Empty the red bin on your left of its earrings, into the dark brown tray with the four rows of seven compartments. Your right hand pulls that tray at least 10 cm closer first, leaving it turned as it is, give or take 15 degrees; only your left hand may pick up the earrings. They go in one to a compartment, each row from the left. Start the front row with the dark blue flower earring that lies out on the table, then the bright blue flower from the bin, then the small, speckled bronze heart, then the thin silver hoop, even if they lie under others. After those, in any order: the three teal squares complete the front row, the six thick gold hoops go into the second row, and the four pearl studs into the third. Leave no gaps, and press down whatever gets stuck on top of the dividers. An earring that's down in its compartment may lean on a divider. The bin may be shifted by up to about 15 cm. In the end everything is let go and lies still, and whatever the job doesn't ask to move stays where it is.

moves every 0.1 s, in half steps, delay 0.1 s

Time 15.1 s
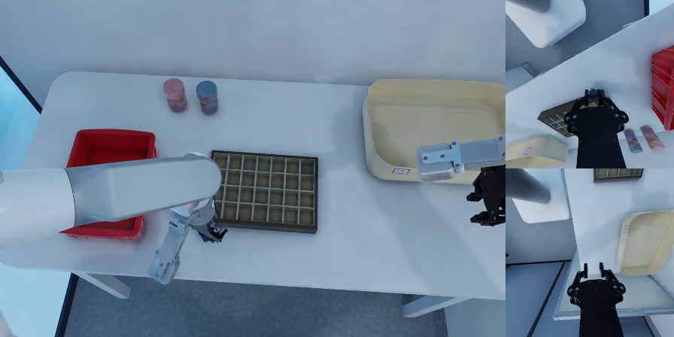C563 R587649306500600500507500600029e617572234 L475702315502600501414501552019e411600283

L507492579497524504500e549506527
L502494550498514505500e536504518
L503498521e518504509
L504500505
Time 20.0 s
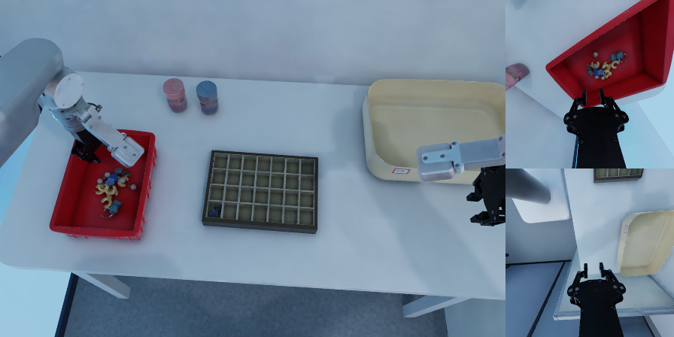C563 R587649306500600500507500600029e617572234 L416689352498600504452503412030e399603275

L483502488495488498500e496504495
L494502496
hold
hold
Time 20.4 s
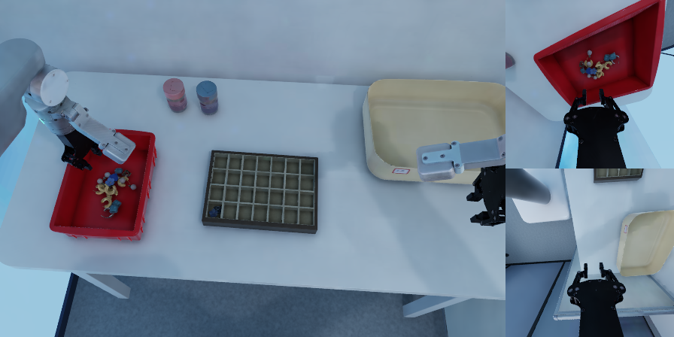C563 R587649306500600500507500600029e617572234 L412689350500600500460500408030e399605275

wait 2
L510520506493508504500
L520540513484518508500
L530552516480524510500
L528554517481524511500e596526564
L528554517481524511500e607536559
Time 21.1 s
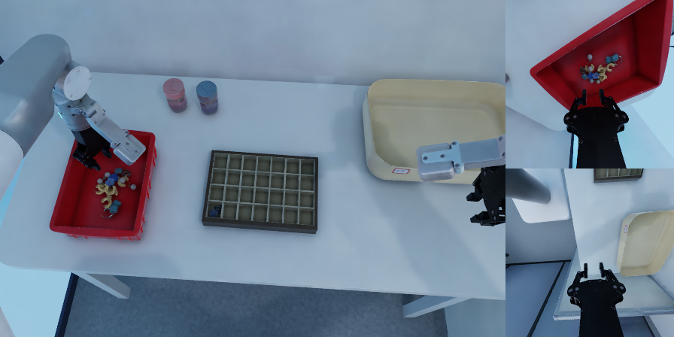C563 R587649306500600500507500600029e617572234 L416696352495599490450489414030e410609283

L523550520483524515500
L516544510489514510500
L496532502497506508500
L493524495
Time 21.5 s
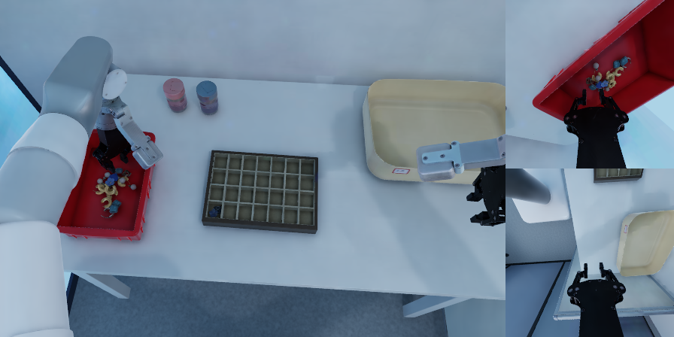C563 R587649306500600500507500600029e617572234 L420705355487597482440478423030e428616291

L493520495
L493516495
L494514496
L496512497
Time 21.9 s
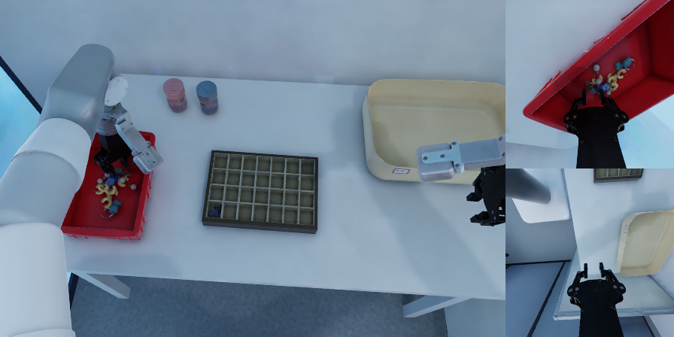C563 R587649306500600500507500600029e617572234 L420709354487597482440478423030e429618291

L496512497
L496510497
L497508499
L497506499500500500495
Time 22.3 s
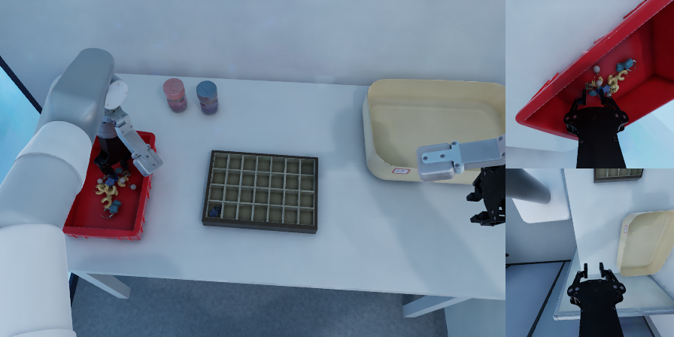C563 R587649306500600500507500600029e617572234 L419711354487597482441478423030e429619291

L499504498500500500495
L499504498500502500492
L499504498500502500492
L499502498500500500492
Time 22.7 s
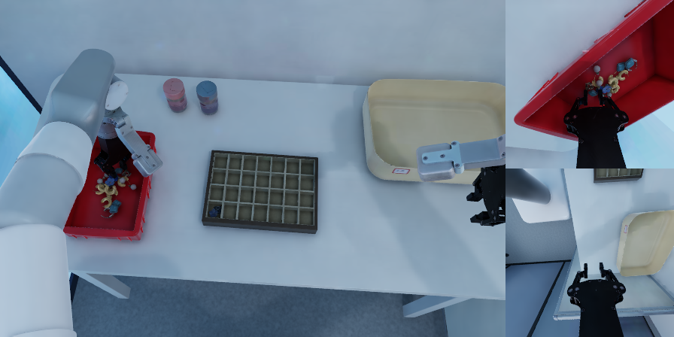C563 R587649306500600500507500600029e617572234 L419711354487597482440478423023e429620291

L497502499498500501492
L497482499498500501495e488492497
L503464501500500500495e476472496
L512464474503500496506
